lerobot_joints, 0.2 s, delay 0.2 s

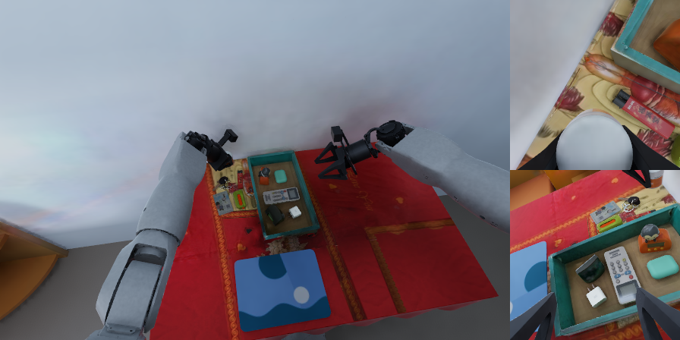R joints -32 -51 51 80 -38 -15 64, 565 -195 214, -2 85 -53, 94 -16 -29, 65. L joints 32 9 -22 -51 -28 28 56, 728 94 78, 26 -43 -86, -86 -51 0, 41. Torso joints -168. Base. Head -8 56. Camera 171 53 856, 54 -7 -84, -13 -99 -1
{"right_j1.pos": -32.4, "right_j2.pos": -51.2, "right_j3.pos": 51.2, "right_j4.pos": 80.4, "right_j5.pos": -37.5, "right_j6.pos": -15.4, "right_j7.pos": 63.9, "right_grip.pos": 72, "left_j1.pos": 32.0, "left_j2.pos": 8.9, "left_j3.pos": -21.8, "left_j4.pos": -51.0, "left_j5.pos": -28.5, "left_j6.pos": 28.0, "left_j7.pos": 56.3, "left_grip.pos": 46, "t1.pos": -168.1, "forward.pos": 0.0, "left.pos": 0.0, "turn_left.pos": 0.0, "pan.pos": -8.2, "tilt.pos": 56.0}

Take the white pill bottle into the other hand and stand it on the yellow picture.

{"right_j1.pos": -32.4, "right_j2.pos": -51.2, "right_j3.pos": 51.2, "right_j4.pos": 80.4, "right_j5.pos": -37.5, "right_j6.pos": -15.4, "right_j7.pos": 63.9, "right_grip.pos": 73, "left_j1.pos": 31.7, "left_j2.pos": 8.8, "left_j3.pos": -21.8, "left_j4.pos": -50.4, "left_j5.pos": -28.3, "left_j6.pos": 27.3, "left_j7.pos": 55.5, "left_grip.pos": 31, "t1.pos": -168.1, "forward.pos": 0.0, "left.pos": 0.0, "turn_left.pos": 0.0, "pan.pos": -8.2, "tilt.pos": 56.0}
